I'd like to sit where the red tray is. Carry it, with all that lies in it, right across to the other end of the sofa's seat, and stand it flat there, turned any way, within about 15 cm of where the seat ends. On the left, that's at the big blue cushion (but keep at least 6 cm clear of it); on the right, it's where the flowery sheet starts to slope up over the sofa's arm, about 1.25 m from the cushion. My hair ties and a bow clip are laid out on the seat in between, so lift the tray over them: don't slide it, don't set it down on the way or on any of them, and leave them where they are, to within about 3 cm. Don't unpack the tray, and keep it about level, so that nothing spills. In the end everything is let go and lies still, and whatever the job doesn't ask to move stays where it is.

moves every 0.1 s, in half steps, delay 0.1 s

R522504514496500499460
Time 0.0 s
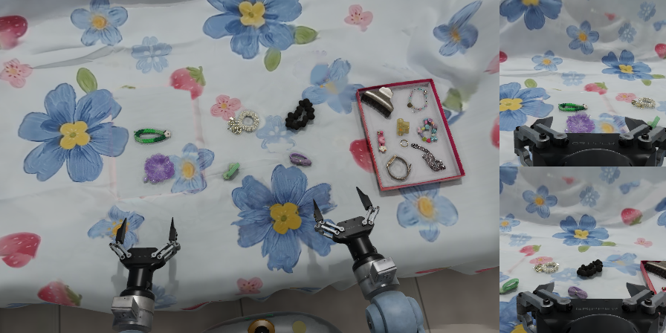C571 R547747322472528592596501529104e591721166 L443746307499527596600499501104e453722144

R543508530492502499460
R579512555488504498460e558516559
R599516569484504497460e572516576
R614516578485506493460
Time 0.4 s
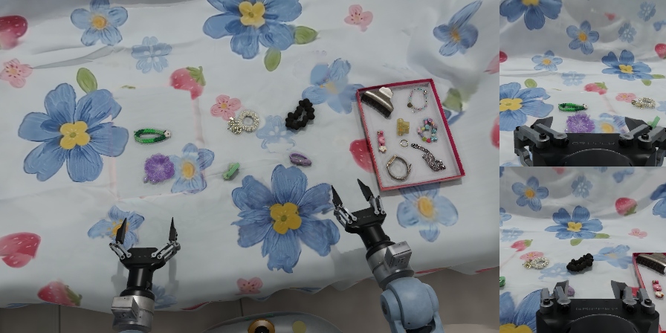C571 R560750331473537589596503528051e598723175 L443746307499527596600499501104e453722144

R610516577484506497468
R612518577482504497484
R614518578482506497494e575490593
R614518578482506497500e580476594
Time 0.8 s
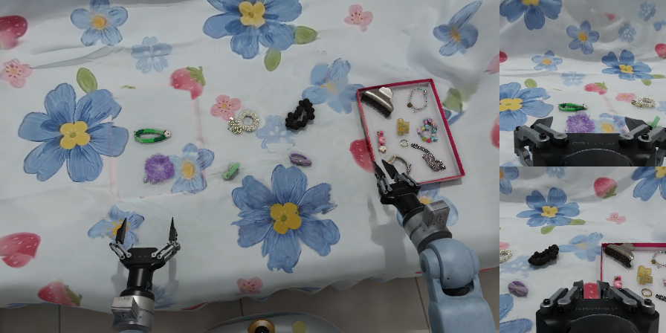C571 R581754346476549584597506524020e609725192 L443746307499527596600499501104e453722144

R615522574483506495500
R614520576482506497500
R612520575482506499500e572448596
R614520576482506497500e575432599
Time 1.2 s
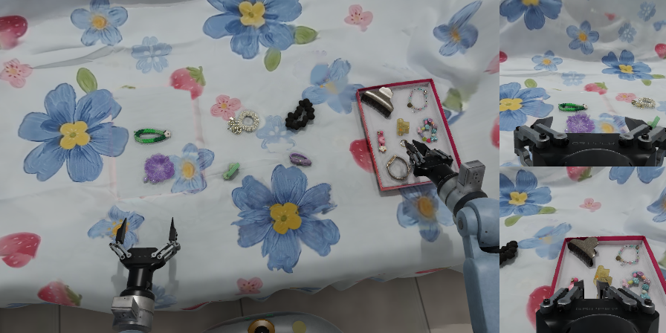C571 R602758361479559578598508521019e623718211 L443746307499527596600499501104e453722144

R619526572481506494500
R600524563482506499500
R589516557484506499500e536438582
R568514541488504498500e527446562
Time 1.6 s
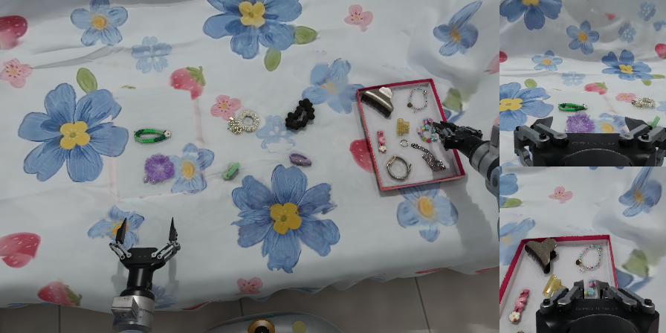C571 R622762374482569570598508517019e633707229 L443746307499527596600499501104e453722144

R553510530492502497500
R526508513
R513502506
hold
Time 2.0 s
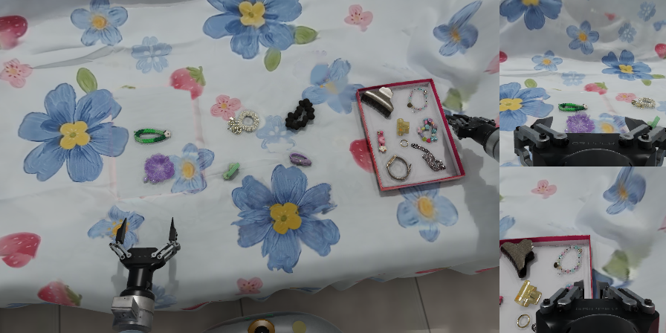C571 R629763377484572568598507516019e635701236 L443746307499527596600499501104e453722144

hold
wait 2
R500518500
R498536500
R496550497
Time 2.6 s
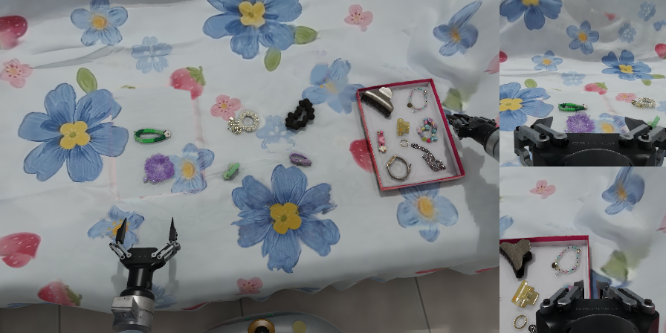C571 R629766378484571568598507516019e635701237 L443746307499527596600499501104e453722144

R498548500e504490509
R502536500e510482510
R509526496
R504510499
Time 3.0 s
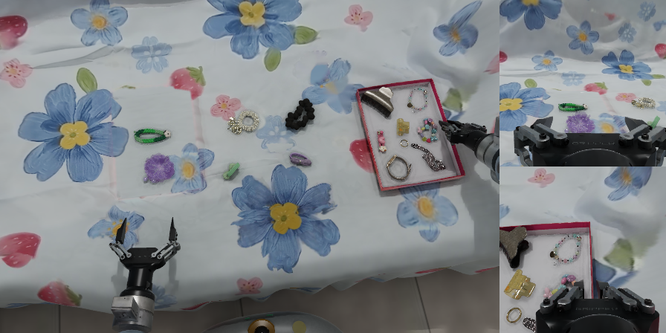C571 R628774378484572568598507516019e635701238 L443746307499527596600499501104e453722144

hold
hold
hold
R500502500500500500481
R500502500500500500481
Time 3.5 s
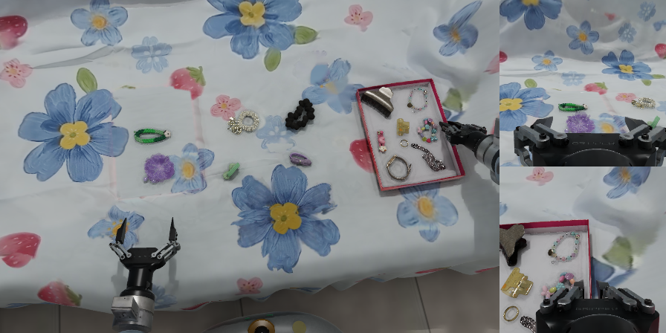C571 R629774378484572568598507516011e635701238 L443746307499527596600499501104e453722144

R500500500500500502489
hold
hold
hold
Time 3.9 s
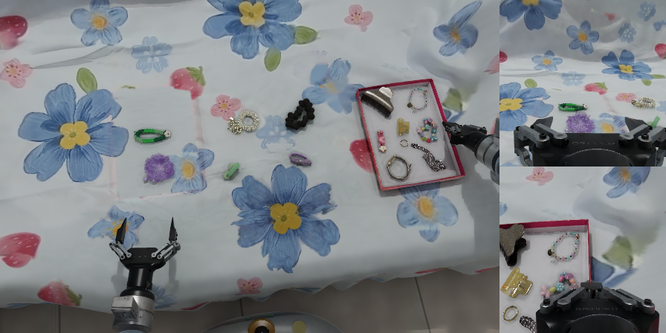C571 R629774378483572568598508516002e635701238 L443746307499527596600499501104e453722144

R500492500
R500482500
R500462502
R499446504e525460496
R499440506504500503498e529452495
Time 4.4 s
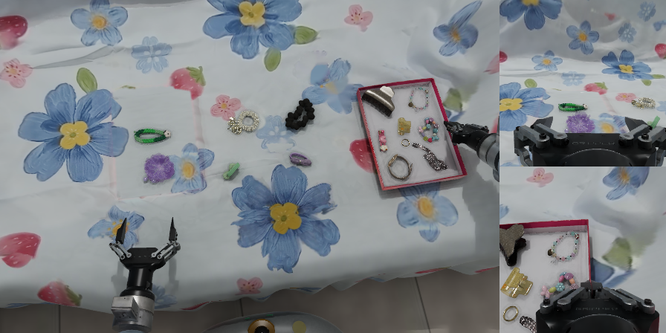C571 R629769377483572567598509515002e637698237 L443746307499527596600499501104e453722144

R499444504
R495458503504498503498
R495468503
R498484500e512474500
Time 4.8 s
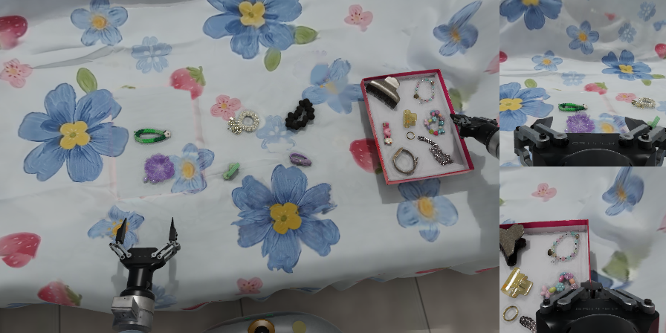C571 R629762378482571568598510515002e640692237 L443746307499527596600499501104e453722144

R498490502e510476500
R500494502
R497492504
R499492504
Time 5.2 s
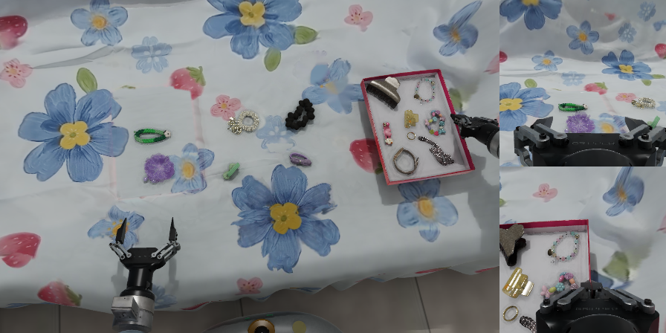C571 R629761377482571568598510516002e641690237 L443746307499527596600499501104e453722144

R499492504
R499492504
R498494502
hold
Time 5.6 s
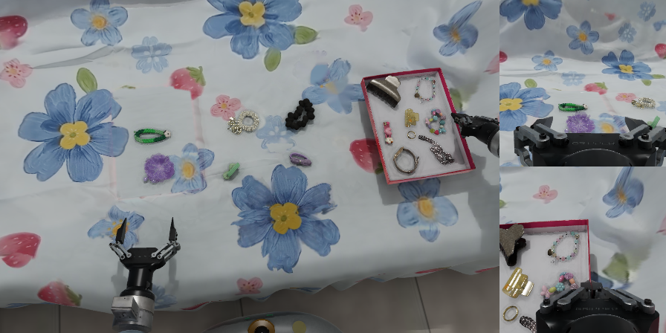C571 R628760378482570568598510516002e641690237 L443746307499527596600499501104e453722144

hold
hold
hold
R486500497 L504498511496500499460
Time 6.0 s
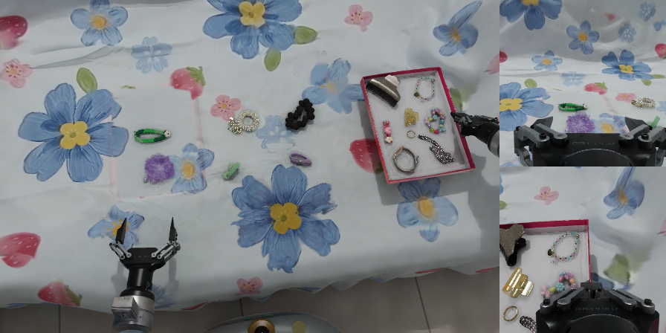C571 R628760378481570569598510516002e641690236 L443746307499527596600499501104e452723145

R472496495 L508496522494498499460
R441492491 L515484539492496497460e462528544
R419490489e507486495 L522484549489496496460e452538562
R389488486e506486499 L526478556488498498460
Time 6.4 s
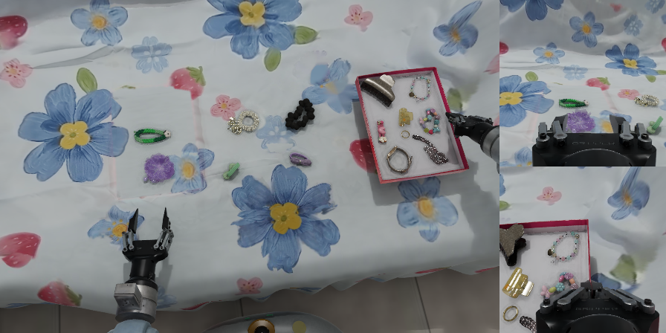C571 R619759377482570569598511514002e641690236 L444746313497536593600497504051e450727153

R379486484500496498498 L526478556489498496469
R367484484 L526478556489496496485e484542591
R365486484502496500498 L526482556488496498495e375514605
R369488484e486518522 L528486556488498498500
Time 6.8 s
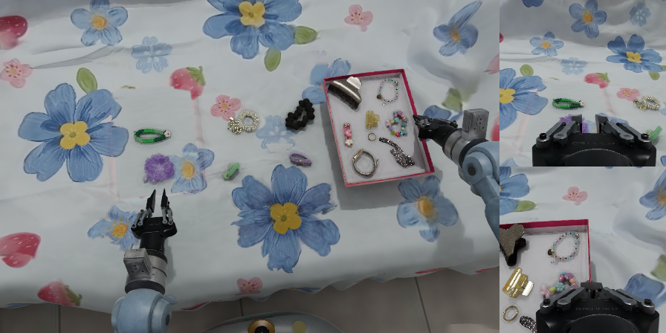C571 R597757373484571569599509515002e640693237 L449743323495545589599493509021e440734171

R366488486e484514530 L527492554487500502500
R369490484 L531490554488500500500e403480631
R367492484502494502498 L527492554488498500500e430480629
R367496484502494502498 L524490557490498500500
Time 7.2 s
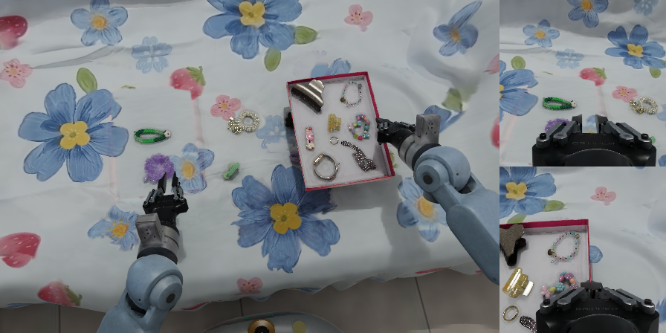C571 R571756370482570569598509516002e634699243 L454743333494554584599493512020e419731195

R373496485e458536543 L526492556488498500500
R369494484e454528551 L527496554486496497500e488482610
R371492485 L524494555488496498500
R367494484 L527498554490496498500
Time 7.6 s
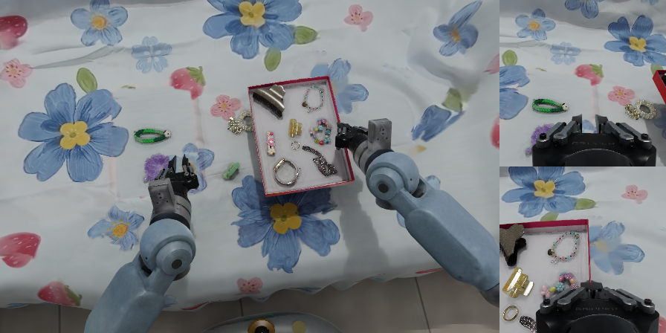C571 R547755367483570569598509516002e624708251 L459743343493563578599492515020e416729217

R369496484 L527500552488496498500e512480588
R386496487e446514553 L524502545488498500500e504472580
R403496488e460498554 L516496544492498501500
R436496494500496498498 L515502529494498499500
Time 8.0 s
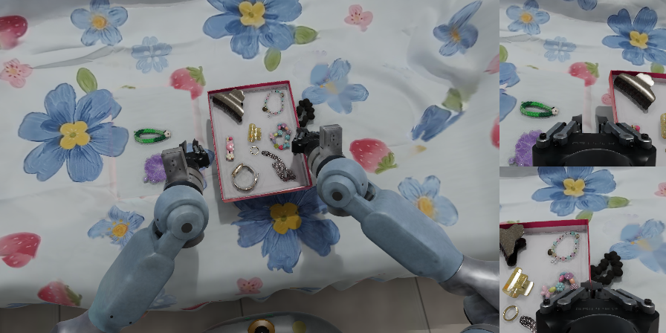C571 R525755364482570569598509517002e613714258 L465743352492569572598492518020e418725232

R450498495 L511502520e489474539
R480500500 L506502511e479474527
R490500500e501488514 L497498508
Re506486511
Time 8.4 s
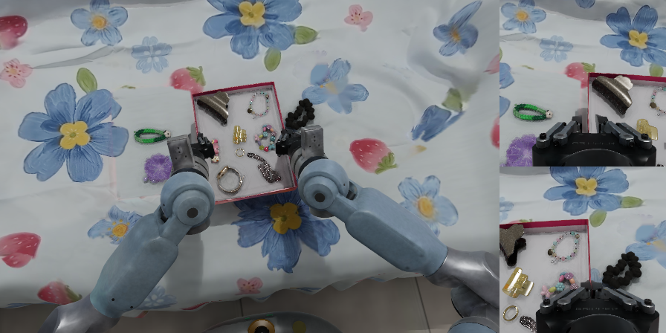C571 R518755363480570568598510518002e609714262 L466743355492570571598492518020e418723237

R501496504
hold
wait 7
L503520496498498502500
L505540493
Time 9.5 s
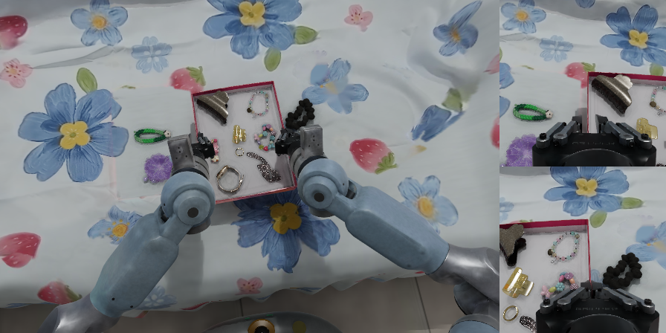C571 R519755363480570568598509519002e609713264 L466744355491569571598493519020e417722237

L507552493e474486495
L503554494e464476499
L494536499
L498526498
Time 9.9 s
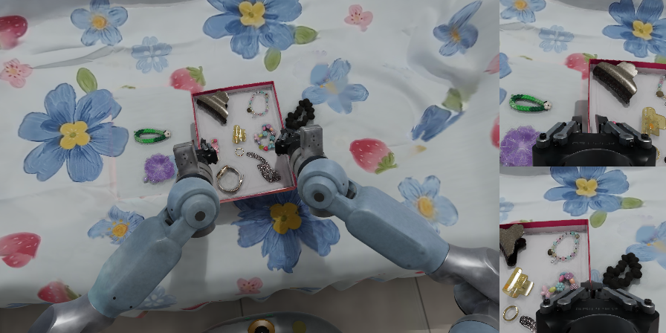C571 R519755363480570568598509519002e609713264 L467753354491570571598493519020e414720237

L500512498e485486503
L501508496e485486505
hold
hold
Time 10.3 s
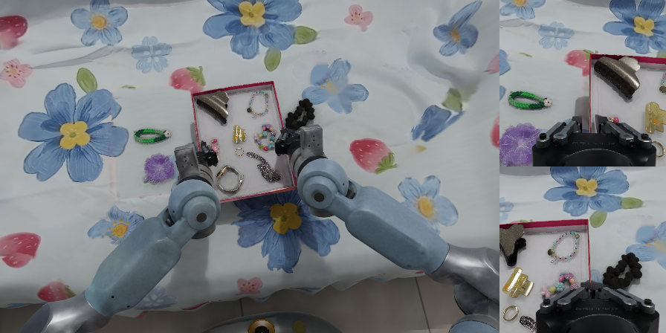C571 R519755363480570568598509519002e609713264 L467755354491570571598493519020e412718237

hold
hold
L500500500500500500480
L500500500500500500480
L500500500500500500489
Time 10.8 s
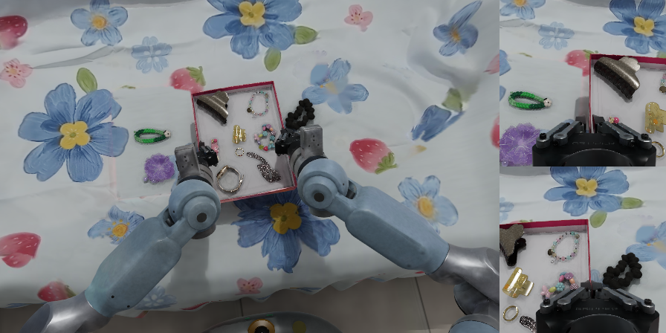C571 R518755363480570568598509519002e609713264 L467755354491570571598493519004e412718237

hold
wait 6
R502500500500500500520
R502500500500500500520
R502500500500500500516
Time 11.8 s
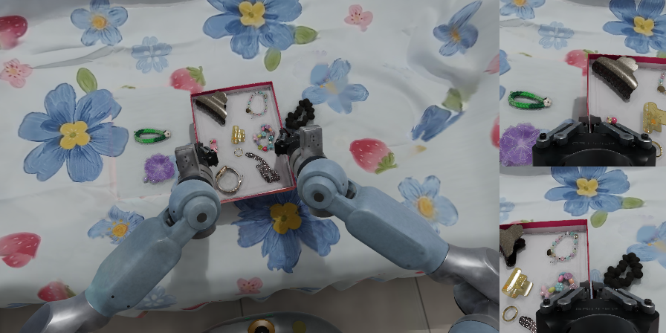C571 R519755364481570569598509518017e609713264 L466755354490570570598494520004e412718237

R496504497500500500505 L506500501
R496504497 L506500501
R495506495 L504500501
R495504495
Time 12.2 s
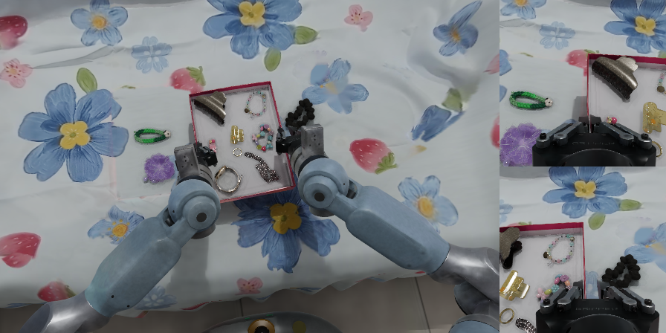C571 R519754364481570569598509518021e610713264 L466755354491570571598493520004e412718237

R499484492
R503464486
R506438477e527462517 L486500497e473478501
R510424469e537450521 L470500495e460468497
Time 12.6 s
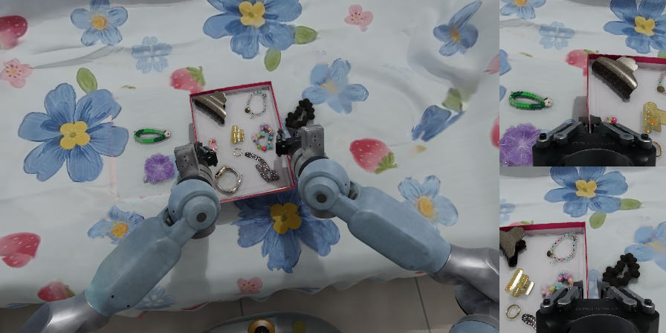C571 R519749360481571568598510518021e612711264 L466756353492571570598492519004e410717236

R512424457 L436494492502498502498
R510434445 L419494487502496500498
R509446449e536458501 L392496480502494500498
R509458459e535452506 L376498475500492500498
